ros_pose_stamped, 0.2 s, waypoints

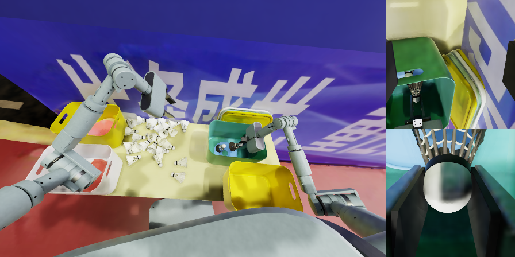R 455 -434 97, 13 12 -98, 96 -28 10, 25. L 591 -16 359, 18 -44 -88, 94 -20 29, 68. Base. Head -11 58. Camera 170 -13 850, 51 -15 -85, -18 -98 6
right_pose: {position: {x: 0.4553, y: -0.4337, z: 0.0970}, orientation: {x: -0.794, y: -0.601, z: -0.090, w: 0.007}}
right_gripper: {position: 0.0254}
left_pose: {position: {x: 0.5906, y: -0.0165, z: 0.3594}, orientation: {x: 0.773, y: 0.585, z: -0.065, w: 0.237}}
left_gripper: {position: 0.0679}
base: {forward: 0.0000, left: 0.0000, turn_left: 0.000}
head: {pan: -0.193, tilt: 1.012}

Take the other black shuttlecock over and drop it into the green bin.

right_pose: {position: {x: 0.4553, y: -0.4341, z: 0.0949}, orientation: {x: -0.794, y: -0.602, z: -0.088, w: 0.004}}
right_gripper: {position: 0.0233}
left_pose: {position: {x: 0.5906, y: -0.0163, z: 0.3594}, orientation: {x: 0.773, y: 0.585, z: -0.065, w: 0.237}}
left_gripper: {position: 0.0682}
head: {pan: -0.192, tilt: 1.011}
